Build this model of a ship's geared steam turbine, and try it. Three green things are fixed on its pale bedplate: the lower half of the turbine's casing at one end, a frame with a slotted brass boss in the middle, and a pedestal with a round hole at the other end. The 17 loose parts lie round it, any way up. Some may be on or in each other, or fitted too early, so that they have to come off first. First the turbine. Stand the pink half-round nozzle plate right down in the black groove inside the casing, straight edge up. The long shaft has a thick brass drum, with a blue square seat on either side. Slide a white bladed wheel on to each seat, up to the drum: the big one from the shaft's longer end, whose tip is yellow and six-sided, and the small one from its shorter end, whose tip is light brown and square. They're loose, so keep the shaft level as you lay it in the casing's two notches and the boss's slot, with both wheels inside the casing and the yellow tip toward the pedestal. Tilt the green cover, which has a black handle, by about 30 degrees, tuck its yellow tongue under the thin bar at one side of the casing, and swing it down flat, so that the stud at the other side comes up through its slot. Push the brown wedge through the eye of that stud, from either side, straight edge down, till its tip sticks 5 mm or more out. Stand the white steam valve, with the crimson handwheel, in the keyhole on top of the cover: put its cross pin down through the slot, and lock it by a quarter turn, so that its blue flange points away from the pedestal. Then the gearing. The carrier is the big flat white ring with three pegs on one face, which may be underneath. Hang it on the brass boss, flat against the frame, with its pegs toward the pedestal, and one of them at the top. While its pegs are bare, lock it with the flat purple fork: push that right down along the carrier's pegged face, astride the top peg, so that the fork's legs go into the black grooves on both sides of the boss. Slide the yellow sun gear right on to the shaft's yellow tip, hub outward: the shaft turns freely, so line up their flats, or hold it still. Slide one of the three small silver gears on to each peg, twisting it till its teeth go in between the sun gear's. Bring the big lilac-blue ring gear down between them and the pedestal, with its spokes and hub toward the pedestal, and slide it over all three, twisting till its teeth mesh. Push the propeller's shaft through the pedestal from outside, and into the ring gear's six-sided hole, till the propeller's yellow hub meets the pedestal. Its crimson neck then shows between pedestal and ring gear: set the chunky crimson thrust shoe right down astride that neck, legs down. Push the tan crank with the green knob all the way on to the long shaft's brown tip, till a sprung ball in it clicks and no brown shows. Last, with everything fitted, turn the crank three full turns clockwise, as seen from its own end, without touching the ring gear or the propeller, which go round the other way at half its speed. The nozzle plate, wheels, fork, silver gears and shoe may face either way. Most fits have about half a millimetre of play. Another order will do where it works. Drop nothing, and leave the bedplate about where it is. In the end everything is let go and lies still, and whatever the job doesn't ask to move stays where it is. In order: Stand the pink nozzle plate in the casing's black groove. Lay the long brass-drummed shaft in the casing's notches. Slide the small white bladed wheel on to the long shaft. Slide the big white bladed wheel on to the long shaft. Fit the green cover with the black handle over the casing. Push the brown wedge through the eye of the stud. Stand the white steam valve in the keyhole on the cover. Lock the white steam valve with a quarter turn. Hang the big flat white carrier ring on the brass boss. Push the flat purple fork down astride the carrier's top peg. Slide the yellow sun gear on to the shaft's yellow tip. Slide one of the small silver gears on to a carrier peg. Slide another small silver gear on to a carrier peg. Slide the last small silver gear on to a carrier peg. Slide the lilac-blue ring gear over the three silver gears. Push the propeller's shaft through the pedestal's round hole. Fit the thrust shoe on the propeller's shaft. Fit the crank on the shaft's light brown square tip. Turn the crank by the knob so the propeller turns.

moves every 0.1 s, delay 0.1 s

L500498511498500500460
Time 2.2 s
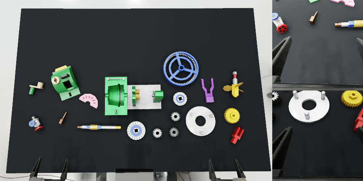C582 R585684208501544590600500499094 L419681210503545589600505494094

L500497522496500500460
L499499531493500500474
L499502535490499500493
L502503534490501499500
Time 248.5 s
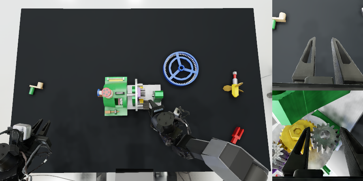C582 R514697264465565568500572431042 L416667247513561578599500484021

R500502501492500500490
R500501503493500500490
R499500502499500499490
R497500500505500499490
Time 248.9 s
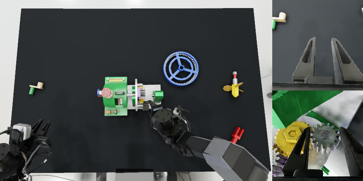C582 R513698264465571562501566425042 L416667247513561578599500484021

R494500499504500500490
R492502497
R490502497
R488501497
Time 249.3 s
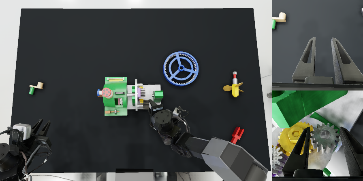C582 R514697265468568566500569428042 L416667247513561578599500484021

R487500497
R486500497500497502490
R485500496500497503490
R500500500500500500490
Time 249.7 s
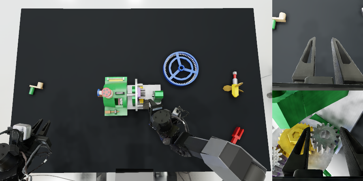C582 R514697265470569566500570428042 L416667247513561578599500484021

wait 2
R498502499
R500502498
R502502497500497501490
R502502496499496502490
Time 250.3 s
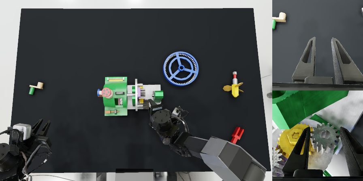C582 R514698265470569566500570428042 L416667247513561578599500484021

R502501496499496502490
R501498498
R500497499500501500490
R501501501495501500490
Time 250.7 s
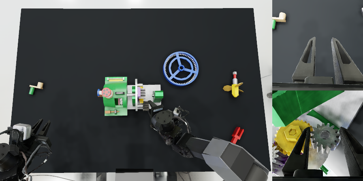C582 R513698264464568564501569427042 L416667247513561578599500484021

R500504502489500500490
R501504503492500499490
R501504502
R501504499505500499490
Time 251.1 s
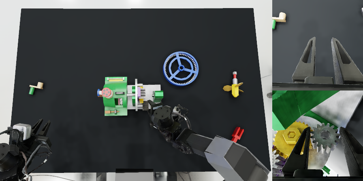C582 R513698264464574557501562421042 L416667247513561578599500484021

R501503498511500498490
R501502497513501498490
R500502495512500499490
R500500497507500500490
